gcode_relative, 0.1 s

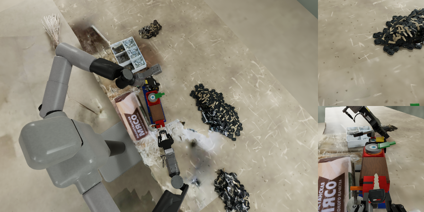R 399 -167 152, 31 92 -25, 94 -33 -2, 26. L 546 99 140, 64 -21 -74, -32 -95 0, 0. Camera 336 -203 1046, 15 20 -97, 83 -56 1

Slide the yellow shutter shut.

T1 G91 G1 X0.0 Y0.0 Z0.0 A0.0 B0.0 C0.0 S0.0
T2 G91 G1 X-6.2 Y1.7 Z-0.1
